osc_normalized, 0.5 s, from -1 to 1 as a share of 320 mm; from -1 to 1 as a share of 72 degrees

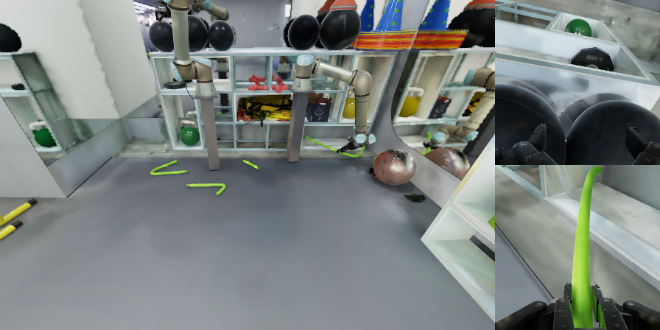R -52 -801 60, 63 41 -67, 60 -80 7, 24. L 373 590 1046, 49 0 -87, 1 100 1, 88. Camera -1538 341 971, 83 -15 -54, -18 -98 -1

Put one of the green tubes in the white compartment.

[0.134, -0.017, -0.011, 0.001, 0.003, 0.037, 1.00, 0.000, 0.000, 0.000, 0.000, 0.000, 0.000, -1.00]
